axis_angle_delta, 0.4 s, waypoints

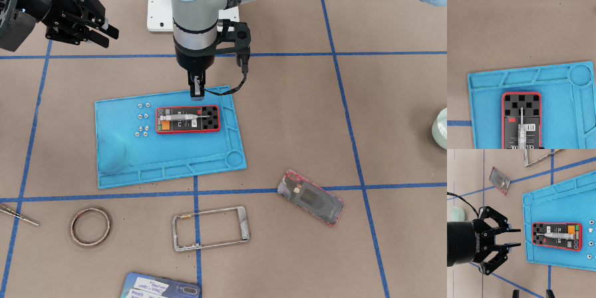R 364 -166 263, 0 70 -71, -1 -71 -70, 31. L 407 0 139, 0 0 -100, 100 0 0, 30. Camera 847 -4 805, -41 7 -91, 6 100 5

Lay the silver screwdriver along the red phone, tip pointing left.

right position: 0.0 0.0 0.0; gripper: 3.0
left position: 0.0 -0.1 -0.2; gripper: 3.0
